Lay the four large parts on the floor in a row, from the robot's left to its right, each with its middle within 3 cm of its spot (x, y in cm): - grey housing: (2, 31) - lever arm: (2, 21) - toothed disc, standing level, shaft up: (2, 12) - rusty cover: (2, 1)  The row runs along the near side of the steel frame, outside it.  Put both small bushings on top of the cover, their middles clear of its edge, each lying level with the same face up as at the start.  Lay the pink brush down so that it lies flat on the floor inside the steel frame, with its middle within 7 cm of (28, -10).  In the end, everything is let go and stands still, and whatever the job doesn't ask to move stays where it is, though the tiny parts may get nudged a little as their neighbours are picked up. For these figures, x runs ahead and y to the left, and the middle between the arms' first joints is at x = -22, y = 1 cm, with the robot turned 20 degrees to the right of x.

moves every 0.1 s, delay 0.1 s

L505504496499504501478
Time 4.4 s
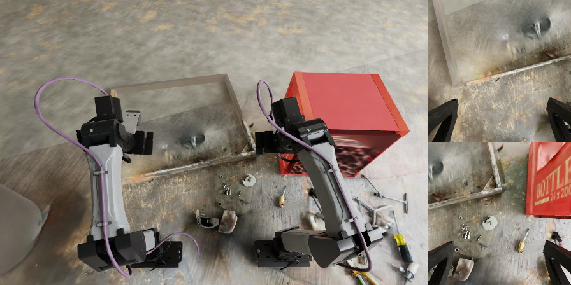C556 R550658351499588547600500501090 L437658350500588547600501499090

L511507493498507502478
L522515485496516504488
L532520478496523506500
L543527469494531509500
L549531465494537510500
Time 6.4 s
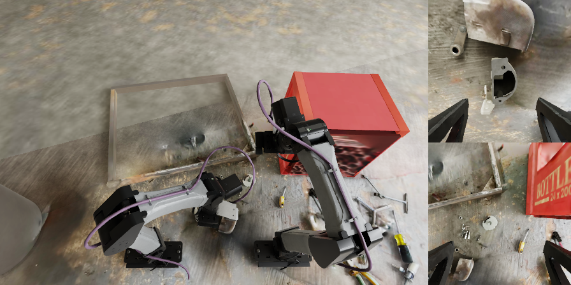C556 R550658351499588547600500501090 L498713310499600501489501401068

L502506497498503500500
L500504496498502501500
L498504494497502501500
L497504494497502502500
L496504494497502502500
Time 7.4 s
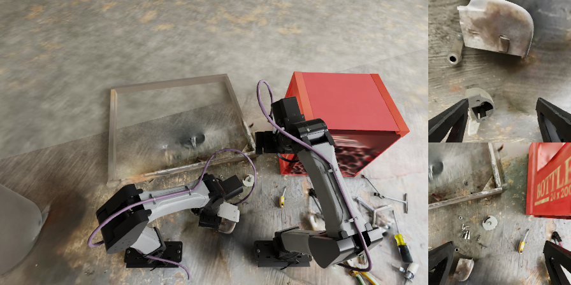C556 R550658351499588547600500501090 L499715309500600500486500401068

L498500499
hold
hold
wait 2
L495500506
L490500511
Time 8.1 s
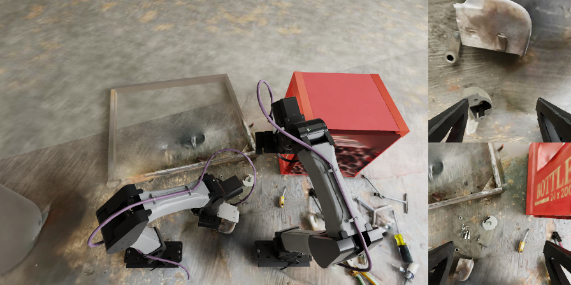C556 R550658351499588547600500501090 L498715309499600499485499401068

L480503522500499500500
L473506530501498499500
L476517528
L484526523502501498500
L496532516503503497500
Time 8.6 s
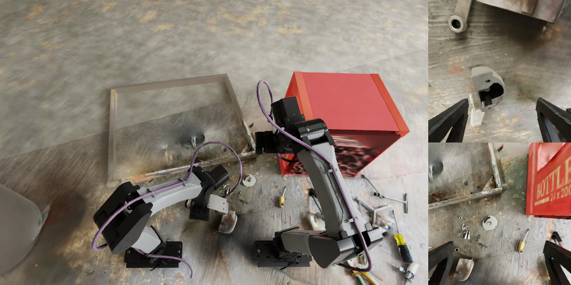C556 R550658351499588547600500501090 L487720317496600497491496400068

L503536512503503497500
L507530511504502496500
L509522512505501496500
L509511512505500495500
L508505511504500496500
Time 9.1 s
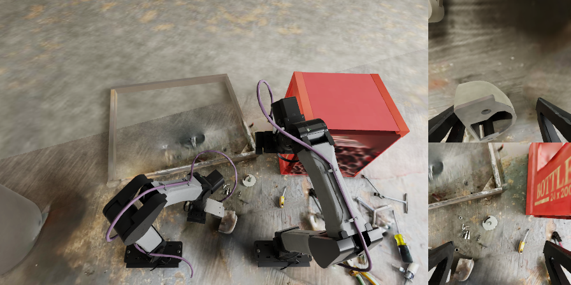C556 R550658351499588547600500501090 L487731317496600496488496401068

L506501509503500497500
L504501507502500498500
L503500506
L503500505
L502500504
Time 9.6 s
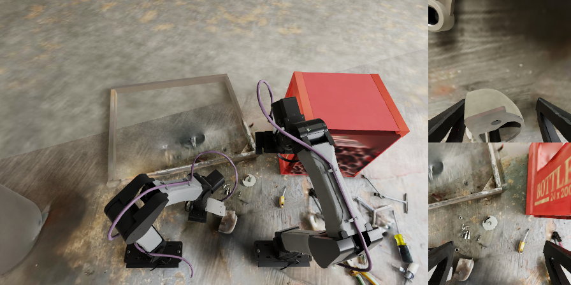C556 R550658351499588547600500501090 L488732319498600498488498401068

L502500503
L502499503
L501499501
hold
hold
L501499501501500500460
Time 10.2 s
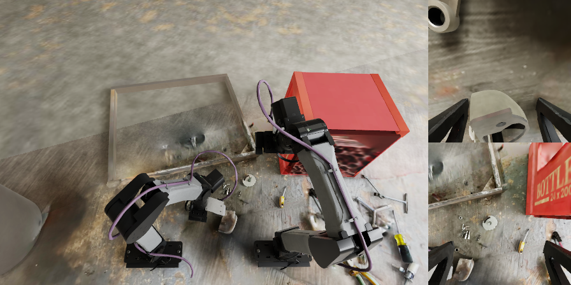C556 R550658351499588547600500501090 L488732319499600499488499401068

L501499501501500500460
L501499501501500500472
L501499501500500500479
L501499501501500500479
L501499501501500500479
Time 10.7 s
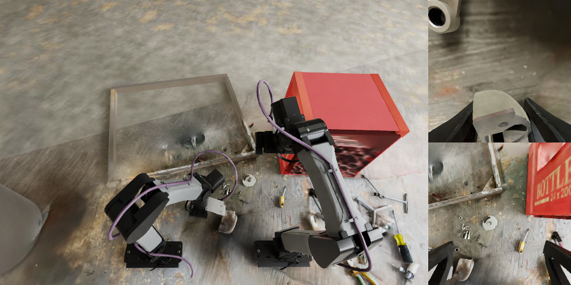C556 R550658351499588547600500501090 L488732319499600499488499401043

L501498501
L500497501
L500489501
L500481501
L490470500500491500490
L479462499500483500490
L453470494499470501490
L433481490498460501490
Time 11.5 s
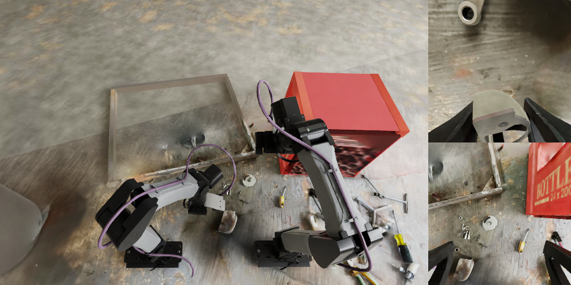C556 R550658351499588547600500501090 L485722322502600502501502400043

L419495484496454502490
L416504478494452503490
L419506479494453502490
L423506482496455501490
L425506483497456500490
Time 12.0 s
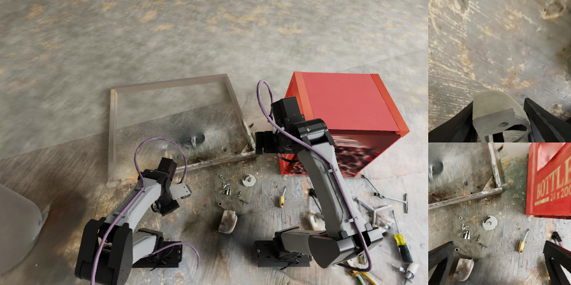C556 R550658351499588547600500501090 L450720319500600501566501425043

L427506484497459500490
L433509486498463499490
L437512490498466499490
L450515499501473501490
L460517505503478503490
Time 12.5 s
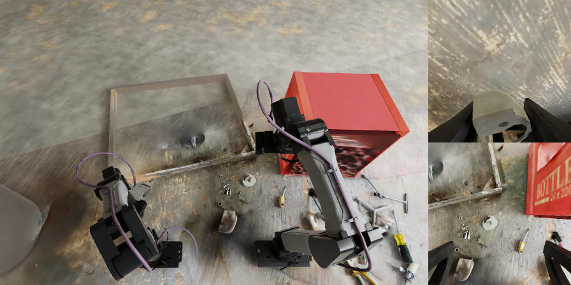C556 R550658351499588547600500501090 L425724313503600496596496472043

L476518506503487503490
L487518505503491503490
L494515503502495502490
L499514500501497501490
L500511498
